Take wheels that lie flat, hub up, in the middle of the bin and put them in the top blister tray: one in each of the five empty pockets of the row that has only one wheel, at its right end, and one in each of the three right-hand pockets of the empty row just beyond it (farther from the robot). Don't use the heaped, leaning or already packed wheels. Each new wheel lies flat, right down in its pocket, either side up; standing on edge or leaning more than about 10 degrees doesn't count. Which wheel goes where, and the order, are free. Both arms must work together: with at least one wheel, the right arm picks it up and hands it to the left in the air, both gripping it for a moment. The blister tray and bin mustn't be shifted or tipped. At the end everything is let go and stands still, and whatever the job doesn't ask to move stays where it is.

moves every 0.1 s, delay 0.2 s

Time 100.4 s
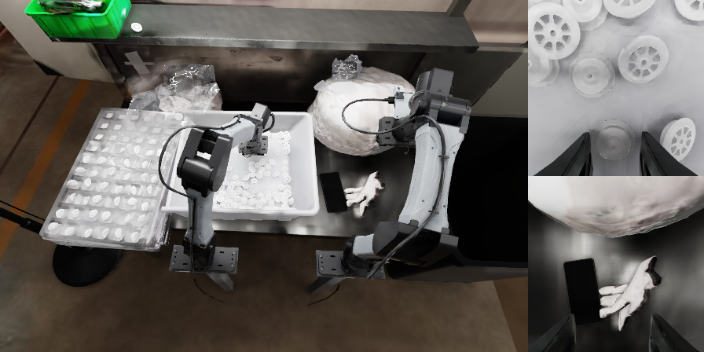C562 R582651361501590544600501497046 L490720396502596530600499497033

hold
hold
L500501500
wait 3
L500501499500500500495
L500501500500500500495
L501501500500500500492
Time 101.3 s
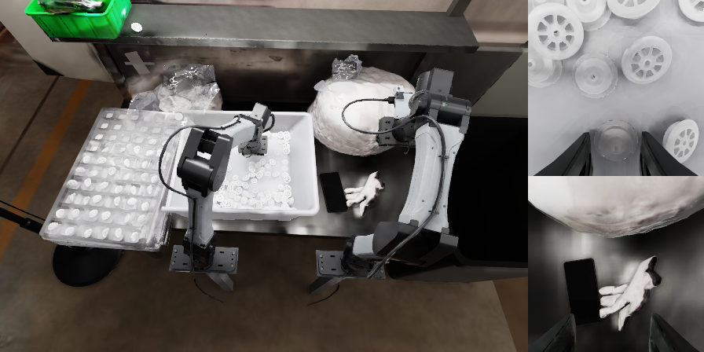C562 R582651361501590544600501497046 L490721396501596530600500497032

L501500501501500500492
L501500501501500500492
L500500500500500500492
L500500499500500500492
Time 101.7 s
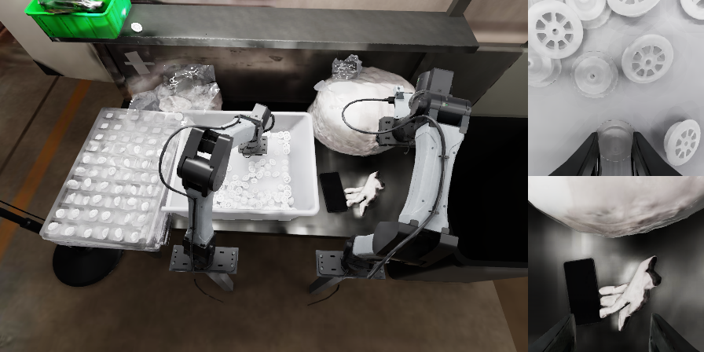C562 R582651361501590544600501497046 L490721396501595530600500497021

L500500499500500500495
L500500499500500500495
L500500499500500500506
hold
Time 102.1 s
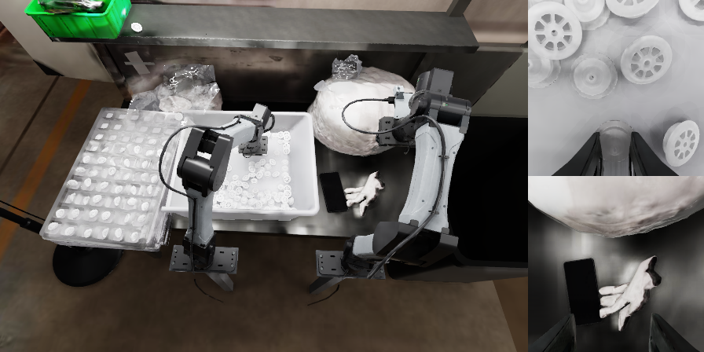C562 R582651361501590544600501497046 L490721396501595530600500497020

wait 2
L500492501502500499500
L501485502504500498500
L498468505508500497500
L495452508512500495500
L483448511512500495500
L470453510509501497500
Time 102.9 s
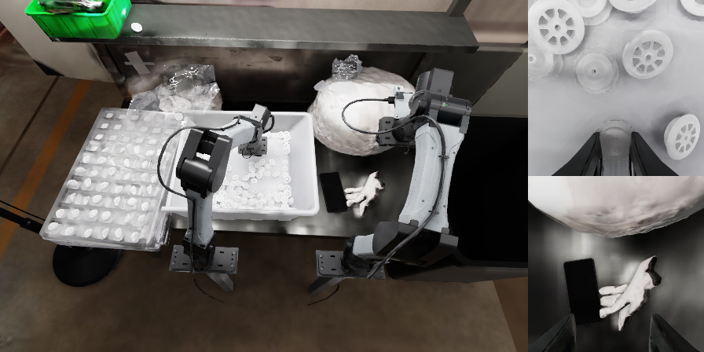C562 R582651361501590544600501497046 L490719395502595532600499497020

L459465508505501498500
L467477504502502499500
L469477503502503499500
L467476502502504499500
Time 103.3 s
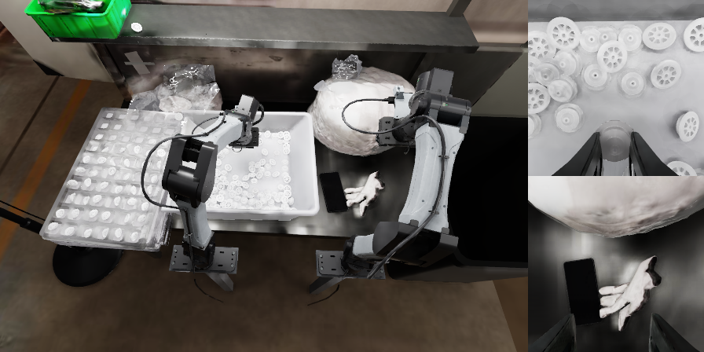C562 R582651361501590544600501497046 L482708398502592539600498499020

L459473502503504498500
L468475503504503498500
L470476502503504499500
L468476500502505499500
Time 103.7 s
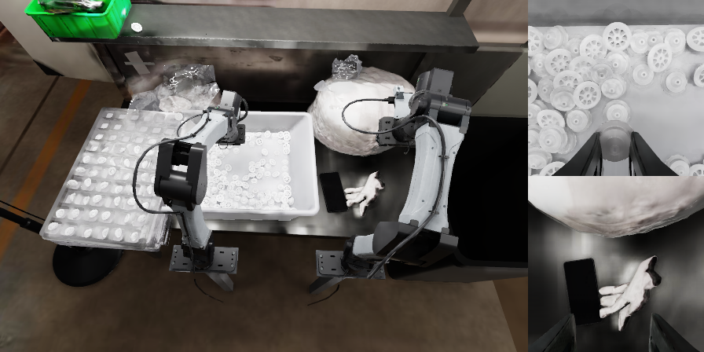C562 R582651361501590544600501497046 L470704398502592539600498499020

L460473502503504498500
L470471506506504498500
L471469508507505498500
L469467508506505498500
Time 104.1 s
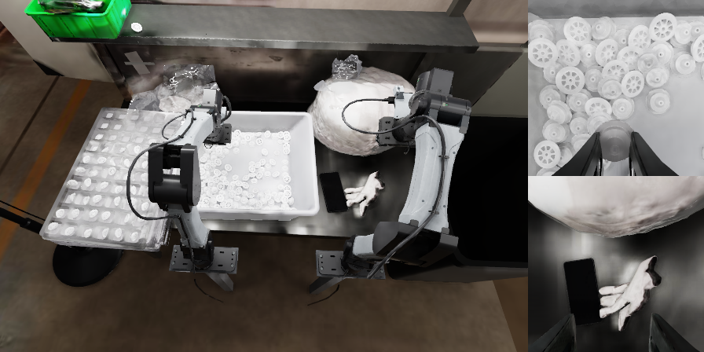C562 R582651361501590544600501497046 L459702396502593536600498499020

L460464510507504499500
L469466511508504499500
L469468510508505499500
L466469509507505499500
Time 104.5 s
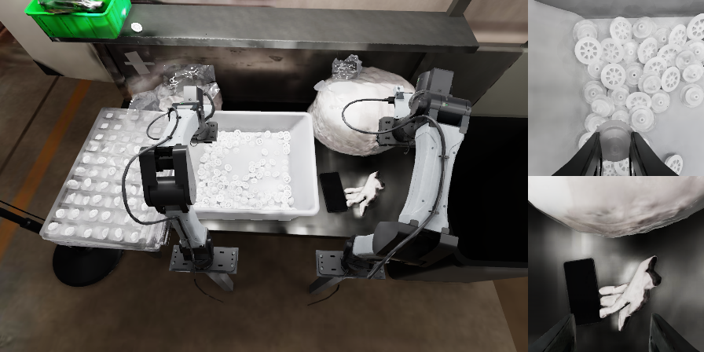C562 R582651361501590544600501497046 L448699395503593536600498498020

L458468510507504499500
L468472510507504499500
L469478509506505499500
L466483508504505499500
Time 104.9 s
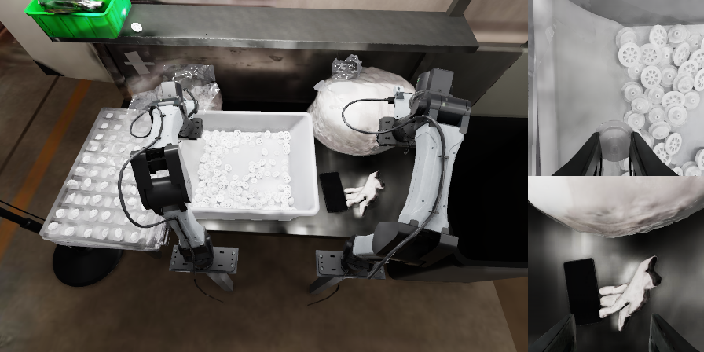C562 R582651361501590544600501497046 L437694396503592538600498498020

L457484509504504499500
L467485509504504499500
L467485508505505499500
L464485508505505499500
